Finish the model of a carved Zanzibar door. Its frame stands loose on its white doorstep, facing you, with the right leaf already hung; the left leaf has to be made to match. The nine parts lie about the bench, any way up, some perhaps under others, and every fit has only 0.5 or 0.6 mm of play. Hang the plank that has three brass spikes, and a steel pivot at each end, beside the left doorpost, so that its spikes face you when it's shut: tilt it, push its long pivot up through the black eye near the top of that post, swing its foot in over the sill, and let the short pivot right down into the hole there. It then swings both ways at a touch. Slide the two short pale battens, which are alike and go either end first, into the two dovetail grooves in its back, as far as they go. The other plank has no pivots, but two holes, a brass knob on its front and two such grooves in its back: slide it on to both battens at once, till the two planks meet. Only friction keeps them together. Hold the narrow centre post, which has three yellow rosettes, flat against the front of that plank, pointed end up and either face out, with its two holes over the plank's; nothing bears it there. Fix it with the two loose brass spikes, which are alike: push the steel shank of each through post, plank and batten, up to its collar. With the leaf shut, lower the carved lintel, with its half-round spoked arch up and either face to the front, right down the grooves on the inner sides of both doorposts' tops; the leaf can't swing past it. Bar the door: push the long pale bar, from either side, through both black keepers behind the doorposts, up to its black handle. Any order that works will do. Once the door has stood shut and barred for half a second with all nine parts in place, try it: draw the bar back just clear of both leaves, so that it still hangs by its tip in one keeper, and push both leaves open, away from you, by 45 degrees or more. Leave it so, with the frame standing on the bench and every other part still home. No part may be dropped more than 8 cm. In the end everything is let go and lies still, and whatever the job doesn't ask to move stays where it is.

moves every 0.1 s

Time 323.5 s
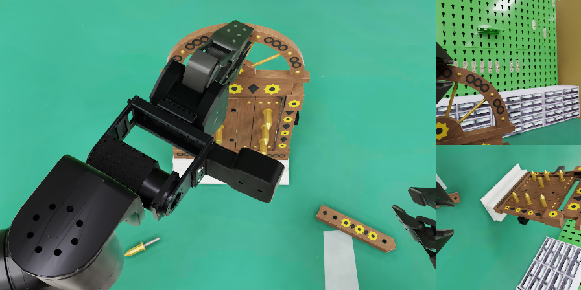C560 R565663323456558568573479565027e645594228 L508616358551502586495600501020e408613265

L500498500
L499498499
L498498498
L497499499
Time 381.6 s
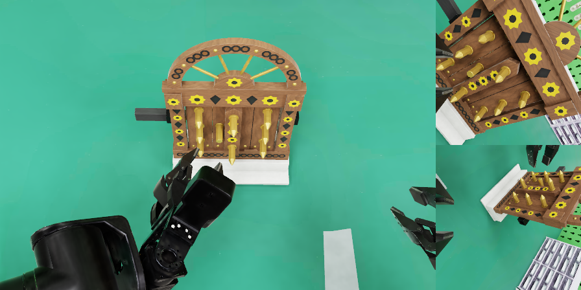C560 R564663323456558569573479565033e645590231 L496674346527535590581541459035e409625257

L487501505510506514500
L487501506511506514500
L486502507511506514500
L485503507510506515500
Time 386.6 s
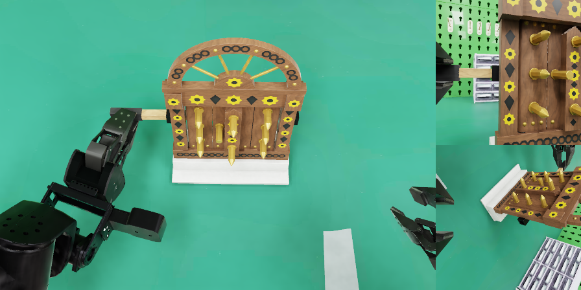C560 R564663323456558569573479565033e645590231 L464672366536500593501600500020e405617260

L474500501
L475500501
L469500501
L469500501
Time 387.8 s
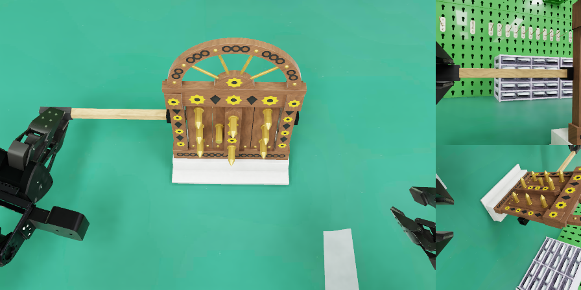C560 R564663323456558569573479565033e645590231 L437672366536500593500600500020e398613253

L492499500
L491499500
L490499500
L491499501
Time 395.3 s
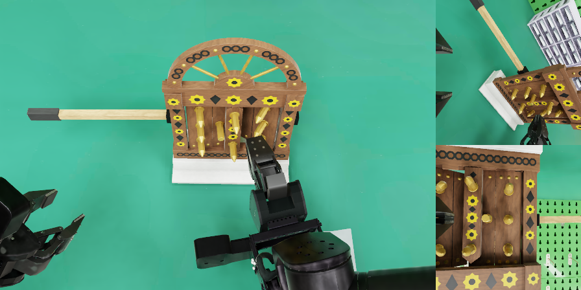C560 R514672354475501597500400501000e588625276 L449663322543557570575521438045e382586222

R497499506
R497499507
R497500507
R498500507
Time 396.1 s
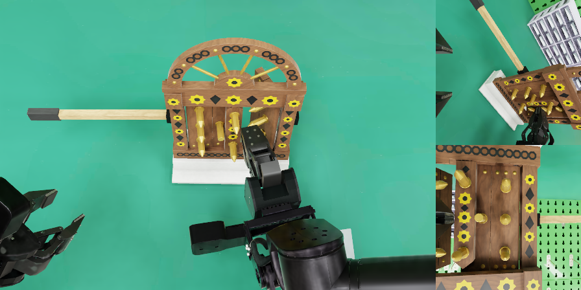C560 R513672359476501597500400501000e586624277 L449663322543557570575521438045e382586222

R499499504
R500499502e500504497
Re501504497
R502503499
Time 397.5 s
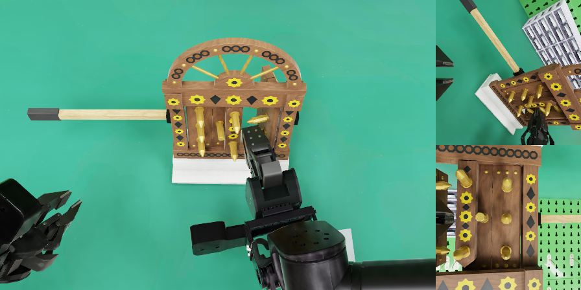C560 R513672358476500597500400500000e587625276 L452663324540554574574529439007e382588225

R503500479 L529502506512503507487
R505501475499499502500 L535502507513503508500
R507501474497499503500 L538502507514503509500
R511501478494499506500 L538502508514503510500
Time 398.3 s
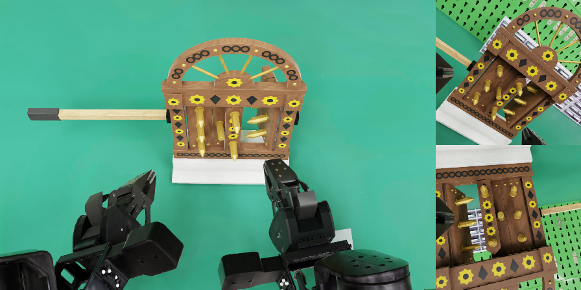C560 R522671343471513595519404519000e605623269 L478662334530529591556572459000e393606248

R519495492487499514500 L536503509513501512500
R522493491488500513500 L537502509514500512500e533532527
R523492490488500513500 L536501509514499511500e537532524
R525494488487500513500 L536503509513498511500
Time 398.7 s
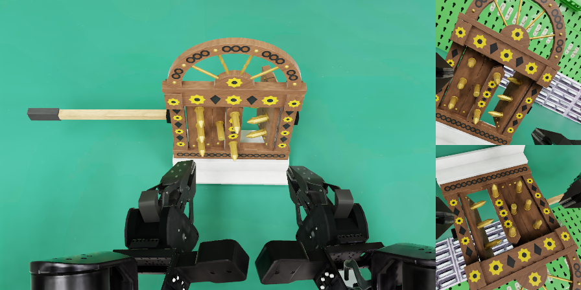C560 R530670339467525591536414537000e619617262 L491662339525514596542588476000e407618260

R527493488487501513500e533486471 L536502510513498512500
R528493487487501513500e531486469 L533502510511498511500
R528494486486502513500 L529502512510498510500
R529494487486502512500 L521502513507499507500
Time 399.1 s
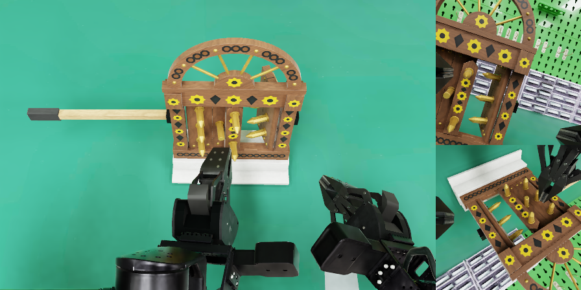C560 R541668334463537585551432552000e631610251 L504662344520503598528596492000e422625268

R527492488487502512500 L516502513505499504500
R528493488487503512500 L507500512503499502500
R528493487486504512500 L504500508
R527493488487504510500 L501500505
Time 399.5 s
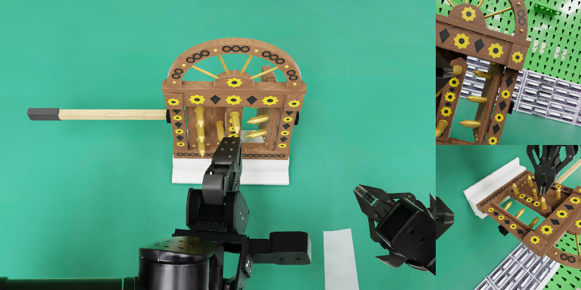C560 R553666328459548578563454562000e640602241 L506662348519500598526597495000e427626271

R523493490490503508500
R516494493492502507500
R513495495493502506500
R511495496495502504500
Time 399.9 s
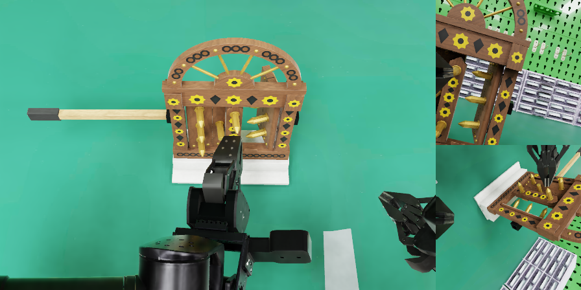C560 R560665325457554573569468564000e643596234 L506662349519500598526597495000e427626271

R510495497496502503500
R506495497496501504500
R505495497497500503500
R503497499
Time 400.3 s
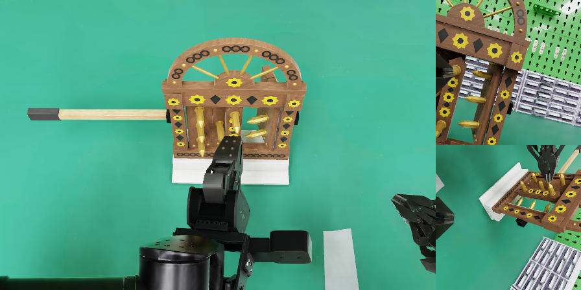C560 R563664324457556571571474565000e644593231 L507662349519500598526597495000e427626271

R503497499498501502500
R503497498497501503500
R505496498497501503500
R503496499
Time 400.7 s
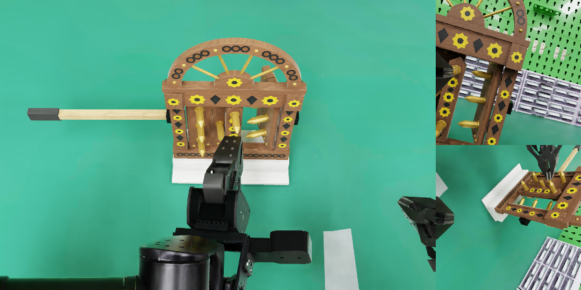C560 R564664323456558569573478565000e645592230 L507662349519500598526597495000e427626271

R501497501
R498498501
R498498501
R498498501
R498498501
R498499500
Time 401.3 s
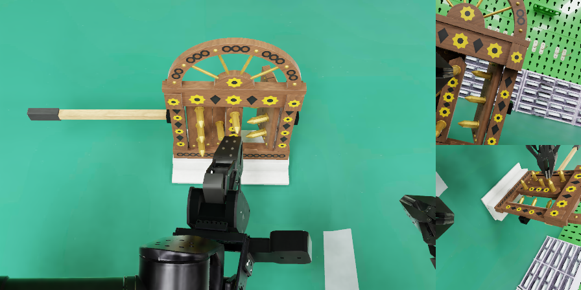C560 R565663323456558569573479565000e645592230 L507662349519500598526597495000e428626271

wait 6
L500500501
L501500503
L501500504
L501500505
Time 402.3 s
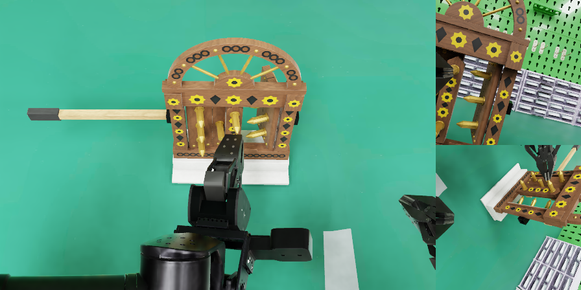C560 R565663323456558569573479565000e645592230 L507662350519500598526597495000e428626271

L501500505
L502500505
L502500506
L502500507
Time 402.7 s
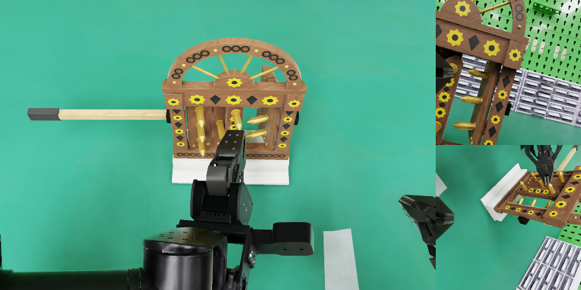C560 R565663323456558569573479565000e645592230 L508662352520500598526597495000e429626272

L501500507
L501500507
L501500507
L501500507
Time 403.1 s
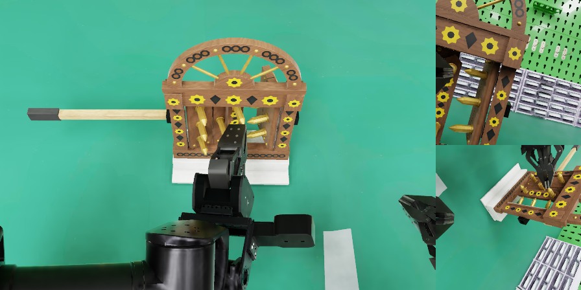C560 R565663323456558569573479565000e645592230 L508663355520500598526597495000e430625273

L501500507
L501500508
L501500508
L500500508
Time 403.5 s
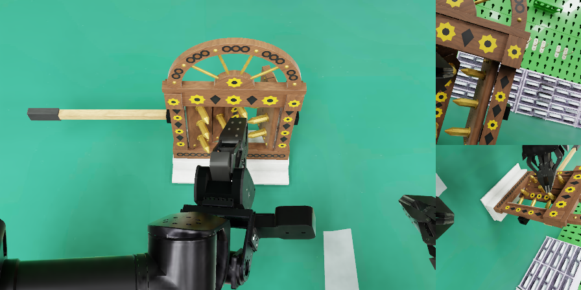C560 R565663323456558569573479565000e645592230 L509663358520500598526597495000e431625274

L500500507
L500500507
L500500507
L499500508
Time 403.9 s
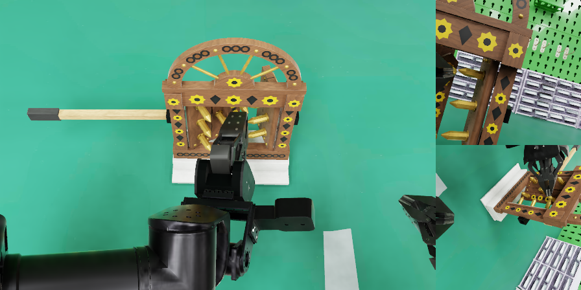C560 R565663323456558569573479565000e645592230 L509663360520500598526597495000e432624275

L499500508
L500500507
L500500507
L500500507
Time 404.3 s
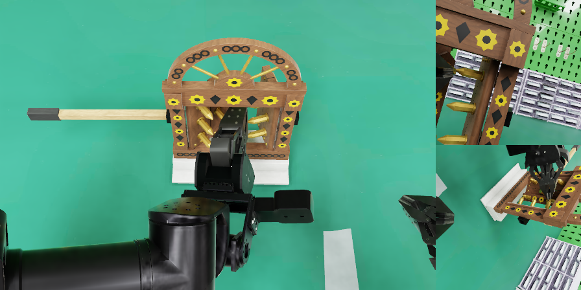C560 R565663323456558569573479565000e645592230 L509663363519500598526597495000e433624275

L499500508
L499500507
L499499507
L499500507
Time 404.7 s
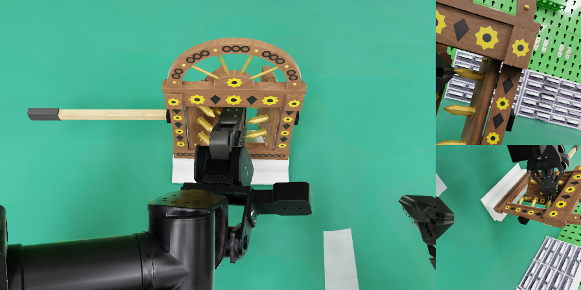C560 R565663323456558569573479565000e645592230 L509663366519500598526597495000e434623276

L499499506
L499500505
L499500503
hold
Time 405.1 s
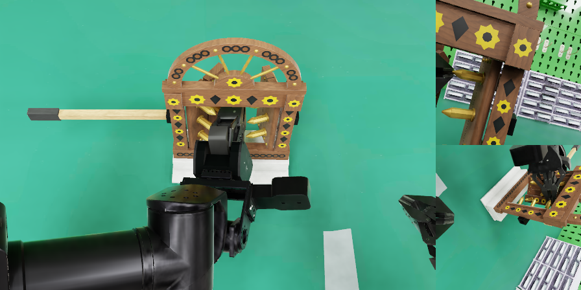C560 R565663323456558569573479565000e645592230 L508663368519500598526597495000e434623276

hold
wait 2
L499500497
L498500494
L497500486
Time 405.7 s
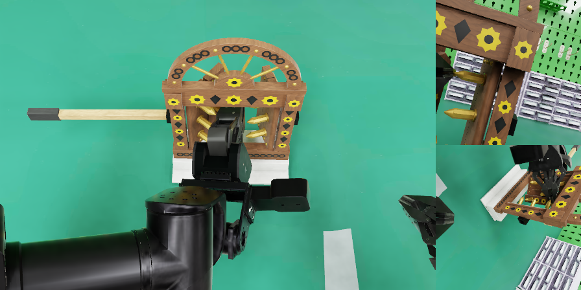C560 R565663323456558569573479565000e645592230 L508662366519499598525597496000e433623276

L496501479
L495502472
L494503468
L491503466
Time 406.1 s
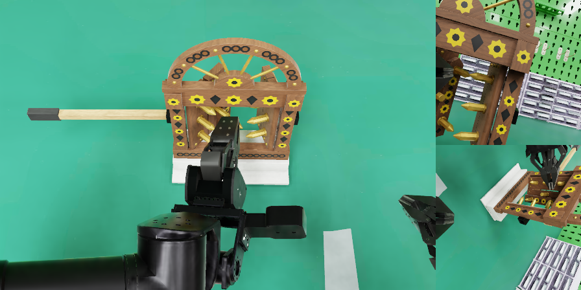C560 R565663323456558569573479565000e645592230 L505662356519499598525597496000e428624273

L489503464
L493503477
L488503480
L479501477
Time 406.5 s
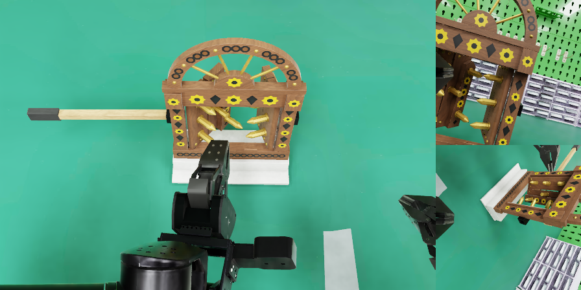C560 R565663323456558569573479565000e645592230 L500662346519499598526597496000e422625269

L479503477
L483502482
L484500486
L485501488
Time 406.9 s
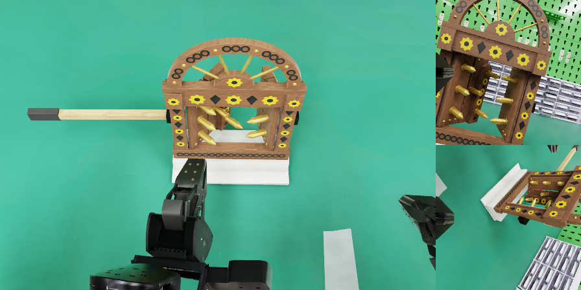C560 R565663323456558569573479565000e645592230 L493663339519499598525597496000e415623264

L488501490
L490500492
L494500495
L496500495e494502493
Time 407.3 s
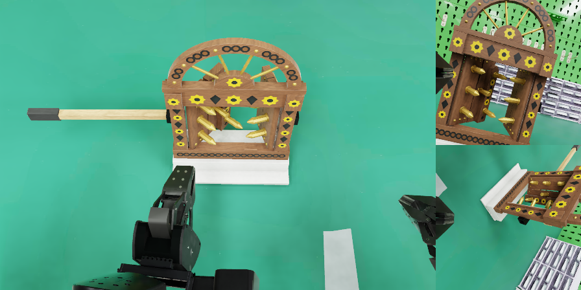C560 R565663323456558569573479565000e645592230 L489663337519499598525597496000e411622262

L496500495e494501492
L493501495
L493500496
L494500495
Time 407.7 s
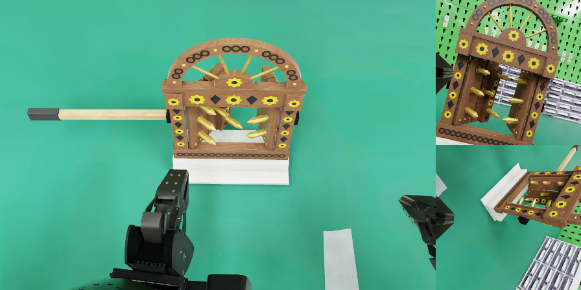C560 R565663323456558569573479565000e645592230 L487663335519500598525597495000e409622260

L497500496
L499500498
hold
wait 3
R500500500500500500540 L501500499499500500540
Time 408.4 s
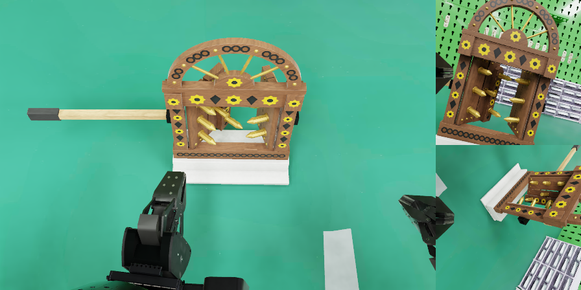C560 R565663323456558569573479565004e645592230 L486663334519500598525597495004e408622259

R500500500500500500540 L501500499499500500540
R500500500500500500540 L500500500500500500540
R500500500500500500540 L500500500500500500540
R500500500500500500540 L499500500500500500540
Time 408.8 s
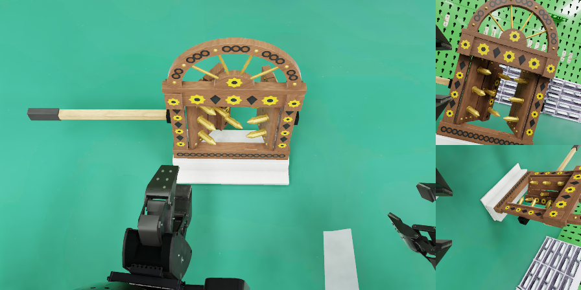C560 R565663323456558569573479565060e645592230 L487663334520500598526597495060e408622259

R500500500500500500527 L499500500500500500527
R500500500500500500512 L500500500500500500512
hold
hold
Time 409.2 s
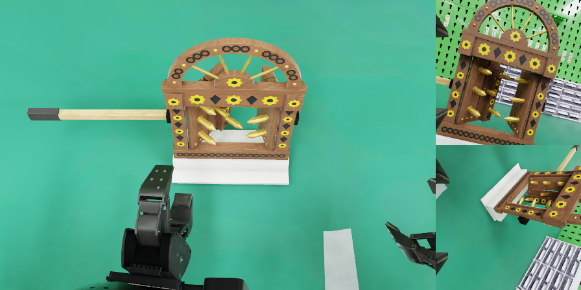C560 R565663323456558569573479565079e645592230 L486663334519500598526597495080e408622259

hold
hold
hold
hold
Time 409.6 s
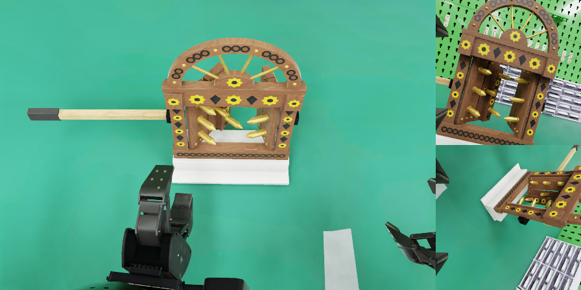C560 R565663323456558569573479565079e645592230 L486663334520500598526597495080e408622259

hold
hold
hold
hold
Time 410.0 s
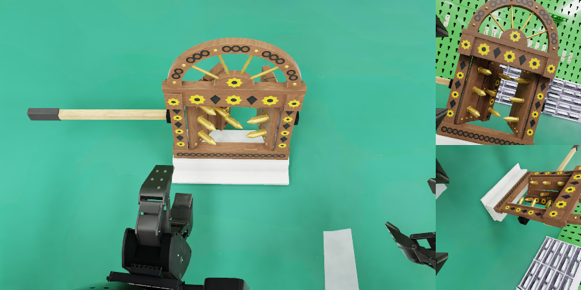C560 R565663323456558569573479565079e645592230 L486663334520500598526597495080e408622259

hold
hold
hold
hold
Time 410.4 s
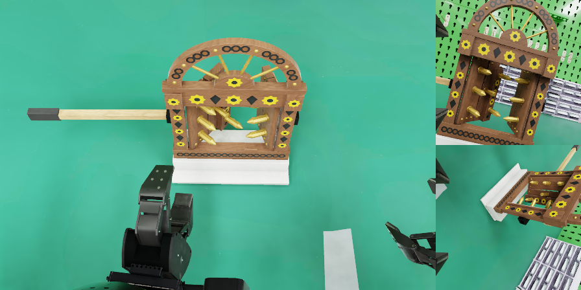C560 R565663323456558569573479565079e645592230 L486663334520500598526597495080e408622259

done
